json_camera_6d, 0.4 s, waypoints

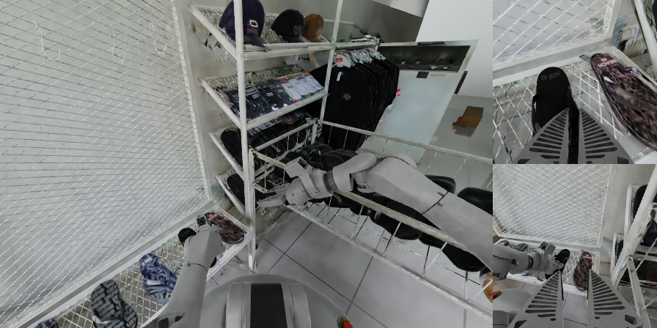R 65 125 715, -69 32 65, 48 -46 74, 47. L -203 360 917, -28 36 89, 90 -22 37, 15. Base. Camera 814, -4 -86 -51
{"right": {"position": [0.065, 0.125, 0.715], "rotation": [-0.535, -0.828, -0.170, 0.481, -0.464, 0.744], "gripper": 0.047}, "left": {"position": [-0.203, 0.360, 0.917], "rotation": [-0.328, -0.906, 0.266, 0.902, -0.217, 0.373], "gripper": 0.015}, "base": [0.000, 0.000, 0.000]}

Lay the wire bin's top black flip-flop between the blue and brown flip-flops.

{"right": {"position": [0.065, 0.125, 0.715], "rotation": [-0.535, -0.827, -0.170, 0.480, -0.464, 0.745], "gripper": 0.048}, "left": {"position": [-0.206, 0.360, 0.918], "rotation": [-0.325, -0.908, 0.265, 0.902, -0.213, 0.376], "gripper": 0.000}, "base": [0.000, 0.000, 0.000]}
